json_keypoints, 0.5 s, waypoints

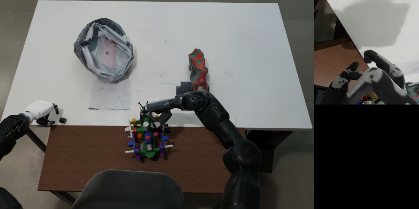R 453 16 175, -79 57 -23, 57 82 3, 20, tips -74 91 151, -80 134 160, -83 101 130, -110 121 131, -96 103 84. L 536 402 39, -5 -59 -80, 97 -21 10, 31, tips 65 96 155, 69 148 160, 74 111 130, 101 133 132, 88 112 84. Camera 28 -40 1102, 49 2 -87, 5 -100 1
{"right": {"points": [548.0, -51.5, 202.4, 441.6, 0.1, 174.0, 464.4, 32.5, 175.3], "thumb": [-73.8, 91.4, 151.0], "index": [-80.3, 134.1, 160.3], "middle": [-82.7, 101.5, 129.6], "ring": [-110.3, 120.9, 130.8], "little": [-96.5, 103.3, 84.4]}, "left": {"points": [541.2, 473.4, 135.3, 560.4, 396.7, 41.4, 511.0, 407.6, 36.3], "thumb": [65.3, 96.0, 154.6], "index": [69.5, 148.1, 160.0], "middle": [73.8, 110.9, 130.1], "ring": [101.2, 132.7, 132.2], "little": [88.4, 111.7, 83.6]}}

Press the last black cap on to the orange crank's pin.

{"right": {"points": [548.1, -51.6, 202.5, 447.3, 8.0, 174.3, 458.8, 24.4, 175.0], "thumb": [-73.8, 91.3, 151.0], "index": [-80.2, 133.6, 160.2], "ring": [-110.3, 120.8, 130.8]}, "left": {"points": [542.2, 464.0, 122.2, 564.3, 387.2, 28.3, 508.9, 399.3, 22.6], "index": [69.5, 148.0, 160.0], "middle": [73.7, 110.9, 130.0]}}
